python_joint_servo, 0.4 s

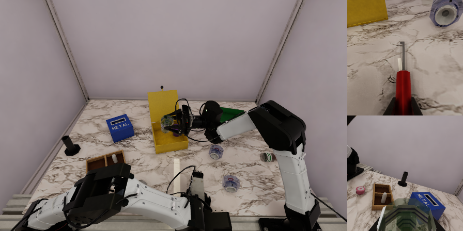R joints 37 126 69 65 -60 -10, 328 23 190, -12 99 7, 95 9 30, 50. L joints -92 143 103 -39 -60 -77, 137 -91 14, 87 -12 -49, -14 -99 0, 18. Camera -163 4 643, 76 -1 -65, 0 -100 2
right.servo_j([0.650, 2.194, 1.212, 1.129, -1.048, -0.173])
right.gripper.move(0.050)
left.servo_j([-1.603, 2.488, 1.796, -0.677, -1.039, -1.336])
left.gripper.move(0.018)

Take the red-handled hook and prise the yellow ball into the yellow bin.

right.servo_j([0.635, 2.302, 1.278, 1.120, -1.148, -0.498])
right.gripper.move(0.008)
left.servo_j([-1.557, 2.194, 1.531, -0.490, -0.897, -1.114])
left.gripper.move(0.000)
